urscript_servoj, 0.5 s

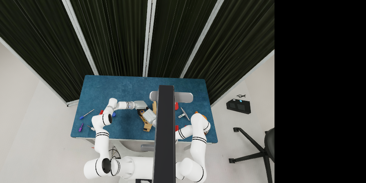R joints 70 -87 9 -117 -19 66 -71, 363 -26 107, 0 0 -100, 72 69 0, 31, tips -10 76 132, -8 129 139, -15 90 84, -33 89 79, -52 94 76. L joints -76 -101 15 -31 121 55 -78, 414 7 84, -50 -25 -83, 54 -84 -7, 36, tips -7 64 136, -5 122 143, 5 84 86, 23 85 82, 42 91 79. Camera -11 51 1268, 48 1 -88, 4 -100 1
servoj([1.2286, -1.5211, 0.1615, -2.0490, -0.3394, 1.1455, -1.2381]) # right
rq_move(179) # right
set_thumb([-0.010, 0.076, 0.132]) # right
set_index([-0.008, 0.129, 0.139]) # right
set_middle([-0.015, 0.090, 0.084]) # right
set_ring([-0.033, 0.089, 0.079]) # right
set_little([-0.052, 0.094, 0.076]) # right
servoj([-1.3267, -1.7622, 0.2660, -0.5352, 2.1055, 0.9535, -1.3681]) # left
rq_move(167) # left
set_thumb([-0.007, 0.064, 0.136]) # left
set_index([-0.005, 0.122, 0.143]) # left
set_middle([0.005, 0.084, 0.086]) # left
set_ring([0.023, 0.085, 0.082]) # left
set_little([0.042, 0.091, 0.079]) # left

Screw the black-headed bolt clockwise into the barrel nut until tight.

servoj([1.2505, -1.5635, 0.1808, -2.0596, -0.2670, 1.2425, -1.2547]) # right
rq_move(136) # right
set_thumb([-0.010, 0.072, 0.133]) # right
set_index([-0.008, 0.133, 0.140]) # right
servoj([-1.3233, -1.7667, 0.2702, -0.5176, 2.1086, 0.9595, -1.3782]) # left
rq_move(255) # left
set_middle([0.006, 0.084, 0.087]) # left
